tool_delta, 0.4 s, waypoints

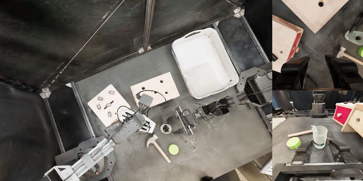R 160 1021 -21, -88 25 -40, -42 0 91, 46. L 4 896 11, 6 100 6, 92 -3 -40, 31. Camera 1058, 0 99 17, 100 0 0

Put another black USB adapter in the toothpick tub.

R497501498499498500455 L487396506504494441501
